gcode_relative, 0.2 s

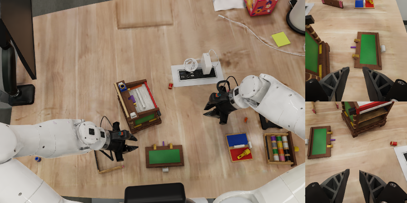R 402 -232 164, 8 51 -85, 99 -15 0, 18. L 306 64 114, 6 -65 -76, -100 -7 -1, 24. Camera 16 -1 1169, 40 -2 -91, -7 -100 -1

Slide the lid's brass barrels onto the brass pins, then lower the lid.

T1 G91 G1 X24.5 Y-28.7 Z14.1 A4.4 B-0.6 C-1.4 S17.0
T2 G91 G1 X-25.0 Y-35.6 Z-13.4 A-0.3 B-0.1 C-1.5 S24.1
